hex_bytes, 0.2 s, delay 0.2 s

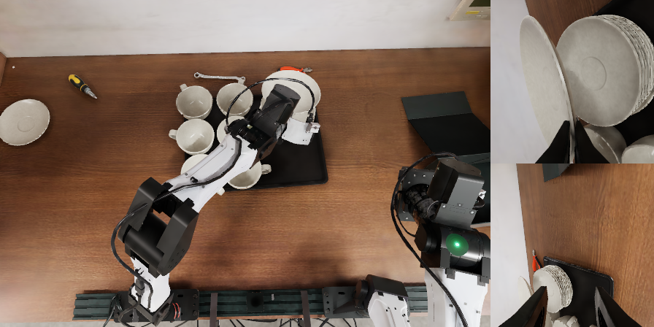R 326 678 218, 14 74 66, 0 66 -75, 36. L 82 757 423, 28 68 67, -24 73 -64, 5. Camera 920, -1 94 35, 100 1 0

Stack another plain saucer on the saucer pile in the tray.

8008008008008008009F880289189C7A67F080EFFF
